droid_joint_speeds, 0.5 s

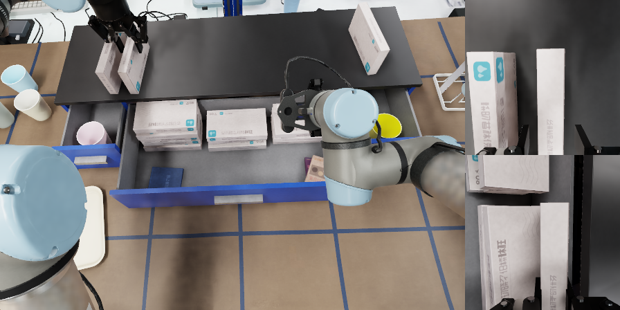R joints 96 -76 121 -170 -94 -85, 600 -192 151, 57 0 -82, 82 0 57, 22. L joints -88 -128 -54 -89 90 7, 755 258 231, 0 0 -100, -9 -100 0, 45. Camera 177 -20 808, 41 4 -91, -2 -100 -5

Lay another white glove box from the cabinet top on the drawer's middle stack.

[0.00, 0.04, 0.02, -0.06, 0.00, 0.00, 0.37, 0.00, 0.00, 0.01, -0.01, 0.00, 0.00, 0.89]
